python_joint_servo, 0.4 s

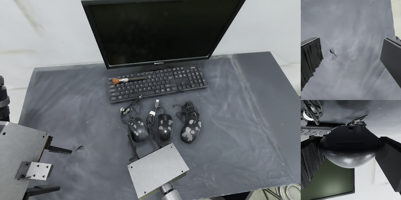R joints -6 58 35 -65 -58 -33 -68, 547 30 83, 17 93 -34, -98 18 2, 62. L joints -8 90 -45 -102 -52 124 -56, 327 68 159, 18 -17 -97, -68 -74 0, 72. Camera 503 -50 555, 28 32 -91, 81 -59 4
right.servo_j([-0.110, 1.017, 0.607, -1.136, -1.010, -0.572, -1.186])
right.gripper.move(0.062)
left.servo_j([-0.136, 1.579, -0.783, -1.788, -0.908, 2.171, -0.982])
left.gripper.move(0.072)

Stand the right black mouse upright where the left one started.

right.servo_j([-0.008, 1.036, 0.402, -1.067, -1.048, -0.547, -1.092])
right.gripper.move(0.058)
left.servo_j([-0.139, 1.574, -0.785, -1.783, -0.909, 2.169, -0.975])
